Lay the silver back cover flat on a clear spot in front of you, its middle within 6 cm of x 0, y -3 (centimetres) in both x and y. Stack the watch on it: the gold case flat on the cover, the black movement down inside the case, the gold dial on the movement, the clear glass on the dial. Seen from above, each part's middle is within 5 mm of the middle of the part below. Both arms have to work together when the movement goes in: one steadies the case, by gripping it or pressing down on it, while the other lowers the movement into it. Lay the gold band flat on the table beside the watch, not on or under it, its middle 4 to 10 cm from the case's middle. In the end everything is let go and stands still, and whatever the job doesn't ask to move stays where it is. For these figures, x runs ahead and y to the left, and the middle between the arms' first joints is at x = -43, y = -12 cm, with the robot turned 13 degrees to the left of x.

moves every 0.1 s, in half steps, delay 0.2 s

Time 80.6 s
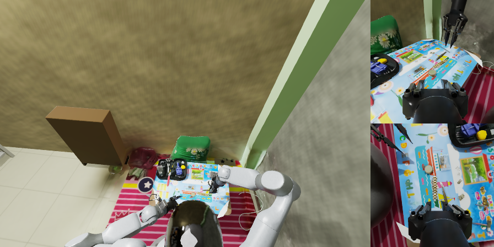C545 R553798373481598504521500598026e604656323 L505801360566554552561501421042e381742272

hold
hold
hold
hold
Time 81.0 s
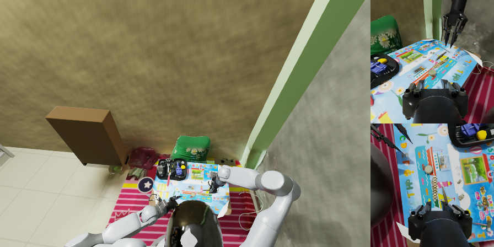C545 R552798373481598504521500598026e604656323 L505801360566554552561501421042e381742272

hold
hold
hold
hold
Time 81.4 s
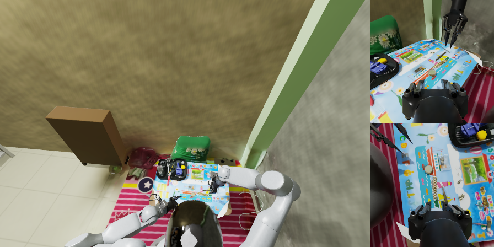C545 R552798373481598504521500598026e604656323 L505801360566554552561501421042e381742272

done
